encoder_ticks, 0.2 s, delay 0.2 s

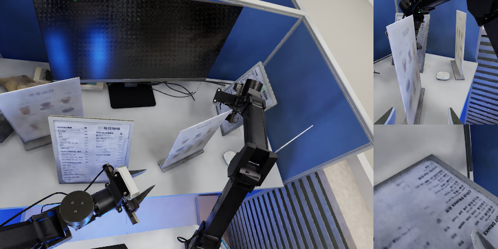R joints -23 123 111 -37 -3 -94, 533 -532 149, 58 -22 -78, 74 -25 62, 87. L joints -68 84 40 44 -3 2, 186 -113 257, 42 -91 -3, -91 -42 1, 45. Camera 10 -7 878, 46 -33 -82, -15 -94 30
1784,3453,3308,1632,2009,984,87,1273,3001,2506,2544,2012,2068,45

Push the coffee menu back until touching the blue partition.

1784,3458,3309,1638,2014,977,88,1273,3001,2506,2544,2012,2068,46
